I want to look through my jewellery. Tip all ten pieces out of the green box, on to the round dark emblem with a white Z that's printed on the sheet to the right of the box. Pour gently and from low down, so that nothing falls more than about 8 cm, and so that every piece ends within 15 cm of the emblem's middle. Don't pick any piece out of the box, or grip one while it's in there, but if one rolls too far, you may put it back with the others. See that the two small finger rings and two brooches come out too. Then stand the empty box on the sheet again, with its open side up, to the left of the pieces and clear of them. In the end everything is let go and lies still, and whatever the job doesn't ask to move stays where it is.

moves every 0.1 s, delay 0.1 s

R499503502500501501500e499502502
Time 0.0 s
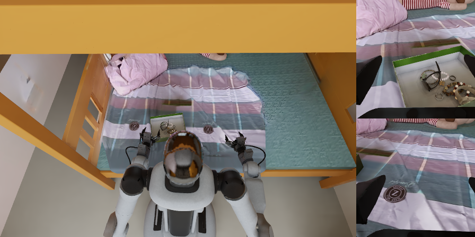C560 R593807402479527594598502521099e597775242 L456806410518525595598501481099e423787251

R495511508498503503500e496509506
R488523515496505506500e492518514
R477533522494507508500e488525521
R464541528492507508500e485531529
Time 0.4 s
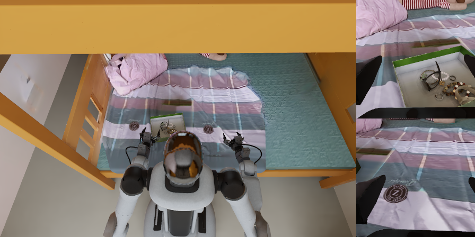C560 R590814406484530594599508515099e595780246 L456806410518525595598501481099e423787251

R448542533491505508500e483534537
R434540535490504507500e481534544
R421535535490501505500e480533549
R411527534491498502500e479530554
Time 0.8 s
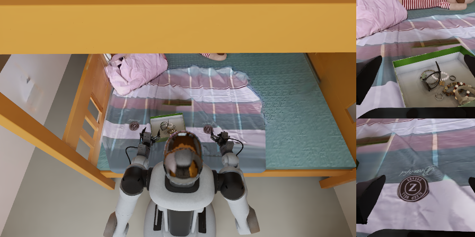C560 R569831419489543590598518504099e588792261 L456806410518525595598501481099e423787251

R409517531492495498500e480525556
R410506526493493494500e481520557
R418497522496493491500e482515554
R428490517498493491500e483510549
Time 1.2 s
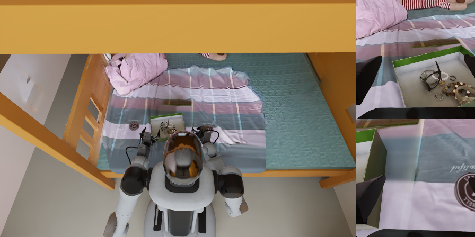C560 R535838430487554583599513507099e580802282 L456806410518525595598501481099e423787251

R442489512499493491500e486506541
R458488509501494492500e490503531
R475492505501497495500e494501519
R490497502e498500508
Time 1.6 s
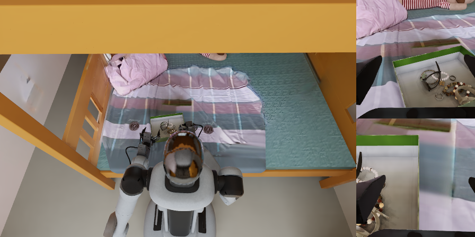C560 R515834434487556582599501515099e575804297 L456806410518525595598501481099e423787251

R497500501
hold
hold
hold
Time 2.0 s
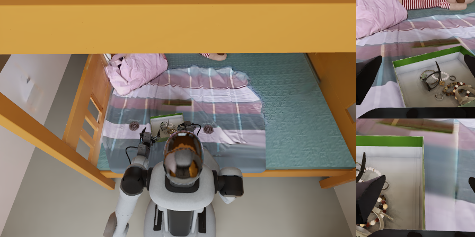C560 R513834434487556582599500515099e574804299 L456806410518525595598501481099e423787251

hold
R499504501500500500460
R499510502500500500460
R499518505500500500460e515496513
R499523507500500500473e518495518
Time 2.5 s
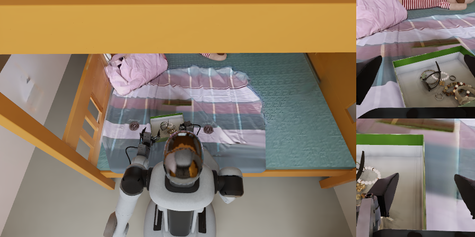C560 R512836435487556582599501515064e575804300 L456806410518525595598501481099e423787251

R501525508500499498469
R499526508500499499477
R500523509500500499480
R500520508499500499489e508496518
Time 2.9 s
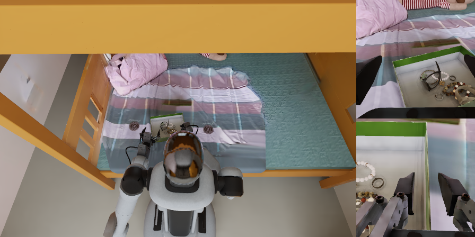C560 R512844438487555582599500516031e579803305 L456806410518525595598501481099e423787251

R498512506500500500494e511494518
R502507506
R500505502500500499479
R501502500500500500479
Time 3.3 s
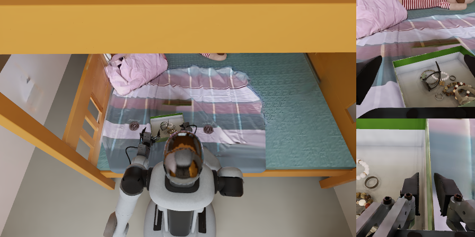C560 R512850441487556582599500515016e581802310 L456806410518525595598501481099e423787251

R500500500500500500489e507497506
Re507497506
hold
hold
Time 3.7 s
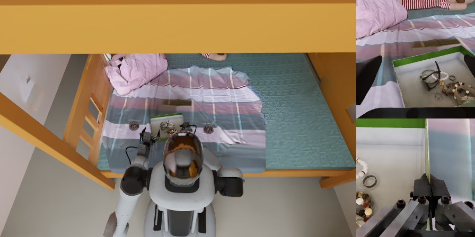C560 R512850441488556582599500515002e582801312 L456806410518525595598501481099e423787251

hold
hold
R500496502500499500498
R501491504500498499498
R505483515501494498498
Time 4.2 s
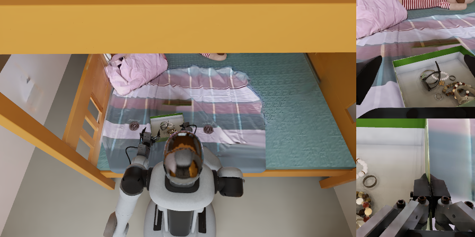C560 R512850441487556582599500515002e582801312 L456806410518525595598501481099e423787251

R509477525501490498498e528483528
R520471539503486496498e540472540
R525468548504483495498
R533471550504483493498
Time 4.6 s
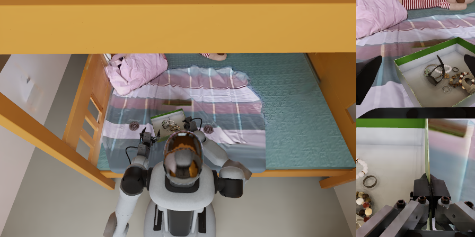C560 R516843451475557579594495533002e594793323 L456806410518525595598501481099e423787251

R537472549505483492498
R539471547506483491498
R541470546507483490498e526455534
R541469541508484490498e521459528
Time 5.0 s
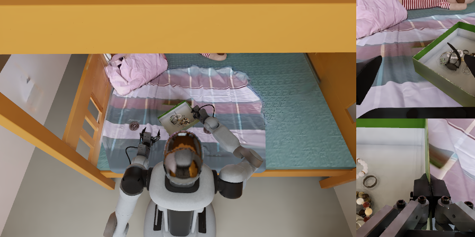C560 R529833469460555573580483557002e607778337 L456806410518525595598501481099e423787251

R542468538509485490498
R537470530509488491498
R535471525510490491498
R530473518510490492498
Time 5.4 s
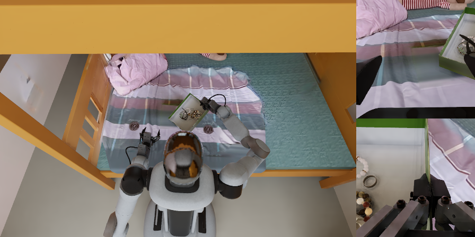C560 R543821481452553570563464569002e613764346 L456806410518525595598501481099e423787251

R529473515509491493498
R527473512510492493498
R526472510511492493498
R523475505510492494498
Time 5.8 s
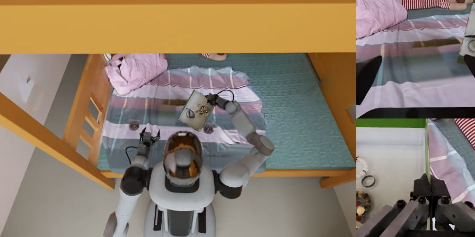C560 R553812486448548570548448571002e617758347 L456806410518525595598501481099e423787251

R523475504510493494498
R520476501511494494498
R519477498511494495498
R517476494513493495498
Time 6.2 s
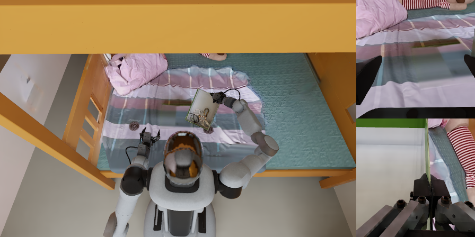C560 R561804486444543571535434567002e621754345 L456806410518525595598501481099e423787251

R517474493514493494498
R515475487515493494498
R513477482516493494498
R507481477517493495498
